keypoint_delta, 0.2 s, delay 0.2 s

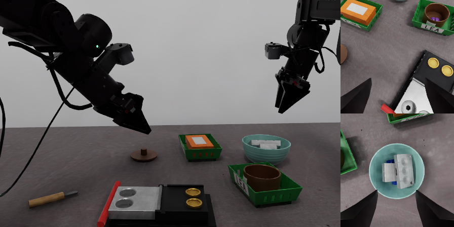R 272 152 715, -30 95 12, 18 -7 98, 49. L -64 156 553, 59 73 35, 52 0 -86, 68. Camera 307, 0 23 97, 100 0 0

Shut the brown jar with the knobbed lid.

R532477450478491501488496499 L493528555491497527503496493
